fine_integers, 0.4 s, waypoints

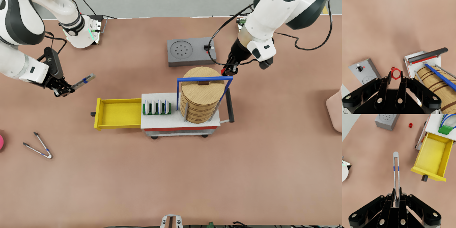R 446 -418 225, -12 26 -96, 90 43 1, 16. L 390 239 264, 2 -20 -98, 96 -26 7, 32. Camera 829 27 933, -35 -2 -94, 0 100 -2
44600,-41783,22513,-15331,-24447,-2349,1649,39035,23881,26441,23602,17961,-1579,3212

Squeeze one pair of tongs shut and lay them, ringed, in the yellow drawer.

42934,-36684,26769,-15845,-23980,-2458,1,36750,19210,30622,21508,19094,-3648,40
